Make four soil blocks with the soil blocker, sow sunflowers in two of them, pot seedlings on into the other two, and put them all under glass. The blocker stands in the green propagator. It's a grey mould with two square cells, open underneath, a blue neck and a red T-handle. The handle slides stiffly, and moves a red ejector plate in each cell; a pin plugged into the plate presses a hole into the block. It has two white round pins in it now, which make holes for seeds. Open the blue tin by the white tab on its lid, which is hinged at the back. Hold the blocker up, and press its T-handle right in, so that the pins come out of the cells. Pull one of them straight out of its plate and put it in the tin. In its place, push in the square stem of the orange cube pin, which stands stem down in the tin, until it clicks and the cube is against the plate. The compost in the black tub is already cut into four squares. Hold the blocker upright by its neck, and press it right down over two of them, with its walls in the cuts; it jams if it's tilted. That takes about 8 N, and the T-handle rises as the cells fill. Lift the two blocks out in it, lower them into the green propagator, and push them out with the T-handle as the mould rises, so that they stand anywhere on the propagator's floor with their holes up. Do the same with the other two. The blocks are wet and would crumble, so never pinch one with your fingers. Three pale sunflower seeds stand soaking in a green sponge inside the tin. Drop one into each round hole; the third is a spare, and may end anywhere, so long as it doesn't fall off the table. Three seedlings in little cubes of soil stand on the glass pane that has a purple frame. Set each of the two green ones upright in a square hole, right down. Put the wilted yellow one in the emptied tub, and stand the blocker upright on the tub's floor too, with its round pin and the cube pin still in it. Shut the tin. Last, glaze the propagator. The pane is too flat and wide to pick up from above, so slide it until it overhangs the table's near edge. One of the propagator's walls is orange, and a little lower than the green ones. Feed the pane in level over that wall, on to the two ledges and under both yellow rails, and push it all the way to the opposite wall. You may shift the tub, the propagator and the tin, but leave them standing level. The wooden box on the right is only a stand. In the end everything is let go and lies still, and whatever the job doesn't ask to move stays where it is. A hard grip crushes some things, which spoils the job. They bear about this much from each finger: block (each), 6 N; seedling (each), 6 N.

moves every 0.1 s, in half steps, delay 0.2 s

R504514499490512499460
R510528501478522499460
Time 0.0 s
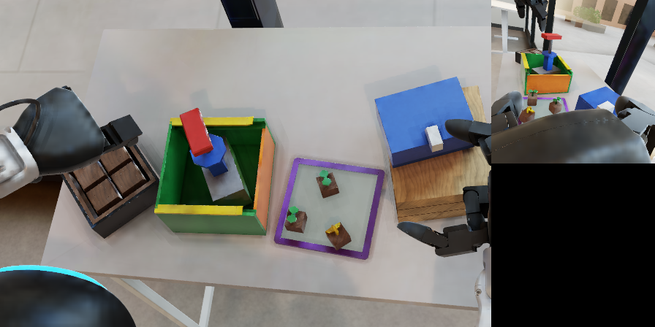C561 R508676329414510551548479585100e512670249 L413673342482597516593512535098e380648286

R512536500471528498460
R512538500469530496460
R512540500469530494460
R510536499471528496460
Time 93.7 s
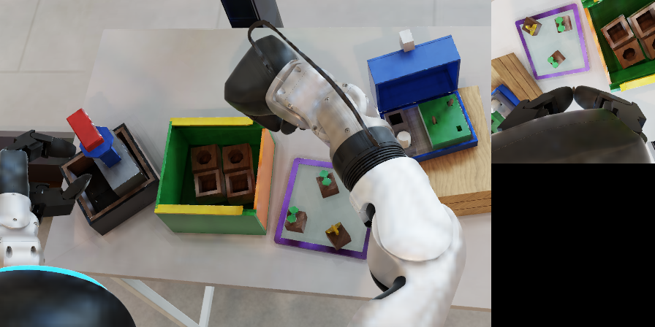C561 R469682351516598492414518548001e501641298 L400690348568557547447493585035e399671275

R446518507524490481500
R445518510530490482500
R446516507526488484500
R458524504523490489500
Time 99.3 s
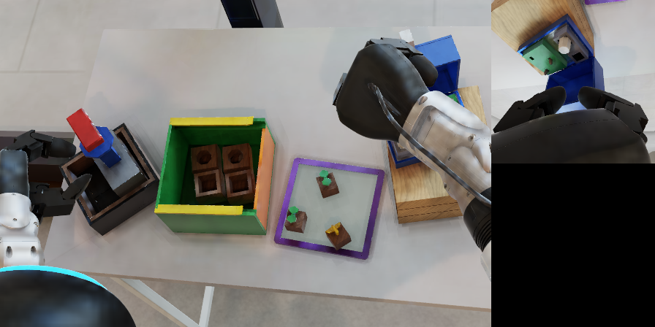C561 R503672350524585547408504539015e524634281 L400690348568557547447493585036e399671275

R527522502
R521526503
R517520504
R515514504
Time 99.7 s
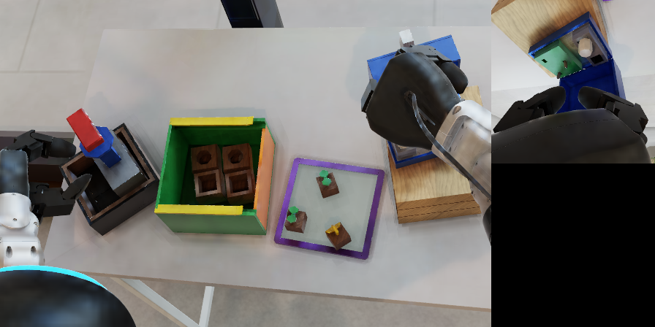C561 R508676350523584549408503538015e524636280 L400690348568557547447493585036e399671275

R515512504504502501500
R515510504
R515510504
R514510502
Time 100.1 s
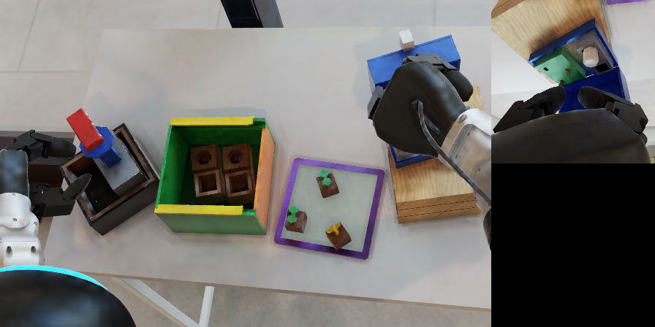C561 R510679350523583550408503538015e524638281 L400690348568557547447493585036e399671275

R512508502
R510502503
R508496503
R506496503
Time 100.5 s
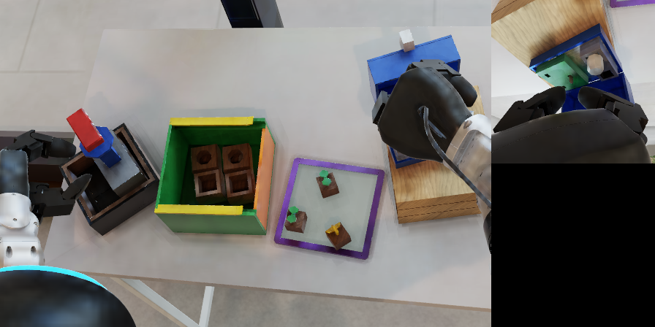C561 R511682350523583551407502538015e523639281 L400690348568557547447493585036e399671275

R506496503
R506494503
R506494501
R504496501e501508494
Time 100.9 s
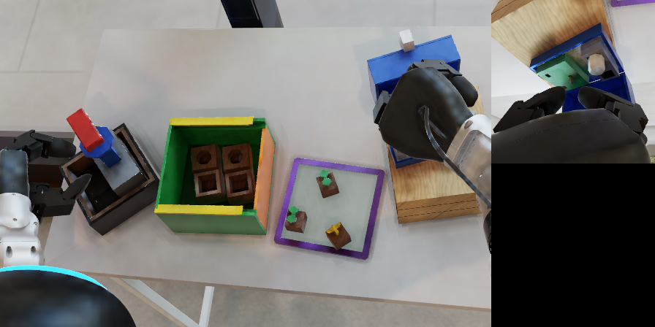C561 R511682350523583551408502538015e523640281 L400690348568557547447493585036e399671275

R502496502e501508496
R501496504
hold
hold
